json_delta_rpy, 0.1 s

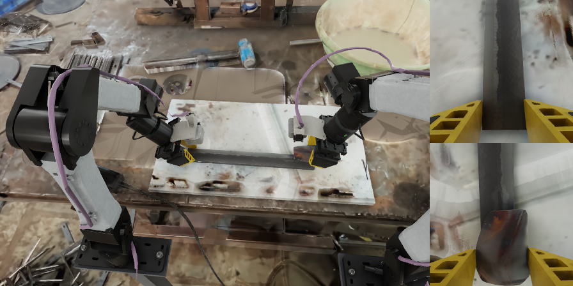R 268 -139 64, 2 34 -94, 100 0 1, 47. L 268 171 31, 0 -62 -79, -100 1 -1, 37. Camera -163 18 703, 57 11 -82, 10 -99 -7

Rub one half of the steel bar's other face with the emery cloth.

{"right": {"position": {"x": -1.7, "y": -0.6, "z": -7.1}, "rotation": {"roll": 0.0, "pitch": 0.3, "yaw": 0.0}, "grip": 0.03}, "left": {"grip": 0.00}}
